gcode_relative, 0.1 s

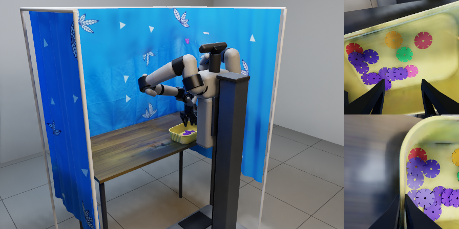R 301 -188 58, -41 3 -91, -19 98 12, 6. L 258 -74 93, 0 0 -100, 11 99 -1, 45. Camera -1081 1152 824, 73 -59 -34, -63 -78 0

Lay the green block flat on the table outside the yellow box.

T1 G91 G1 X0.0 Y0.0 Z0.0 A0.0 B0.0 C0.0 S0.4
T2 G91 G1 X-0.9 Y-1.1 Z-4.5 A0.0 B0.1 C-0.3 S53.5
